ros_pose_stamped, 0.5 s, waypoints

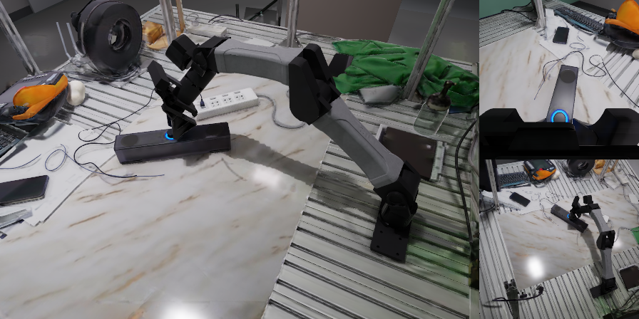R 586 16 75, 48 56 -68, 75 -66 -1, 55. Camera 127 512 645, 32 -60 -73, -89 -45 -2
pose: {position: {x: 0.5863, y: 0.0162, z: 0.0754}, orientation: {x: -0.836, y: -0.376, z: -0.361, w: 0.170}}
gripper: {position: 0.0554}

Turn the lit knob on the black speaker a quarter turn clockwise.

pose: {position: {x: 0.5866, y: 0.0162, z: 0.0761}, orientation: {x: -0.836, y: -0.375, z: -0.361, w: 0.174}}
gripper: {position: 0.0164}
